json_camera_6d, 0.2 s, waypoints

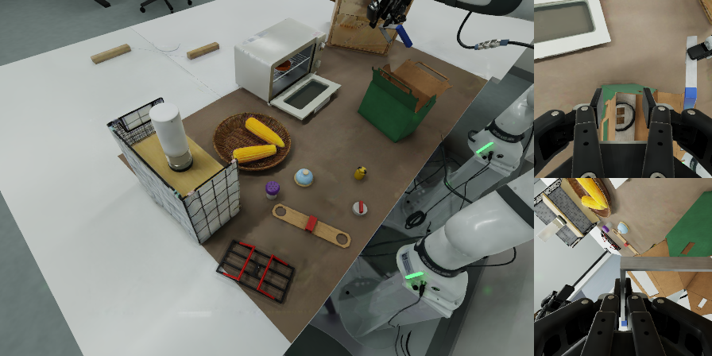R 439 -560 931, -48 87 -11, 71 46 53, 5. L 347 -493 794, 7 19 98, 79 -61 6, 42. Camera 716, 6 -57 -82
{"right": {"position": [0.439, -0.560, 0.931], "rotation": [-0.514, -0.177, 0.839, 0.712, 0.458, 0.533], "gripper": 0.005}, "left": {"position": [0.347, -0.493, 0.794], "rotation": [-0.611, -0.768, 0.194, 0.788, -0.612, 0.058], "gripper": 0.042}}

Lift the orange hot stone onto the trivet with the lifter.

{"right": {"position": [0.418, -0.554, 0.903], "rotation": [-0.485, -0.130, 0.865, 0.661, 0.592, 0.460], "gripper": 0.000}, "left": {"position": [0.388, -0.493, 0.767], "rotation": [-0.579, -0.763, 0.286, 0.789, -0.613, -0.039], "gripper": 0.042}}
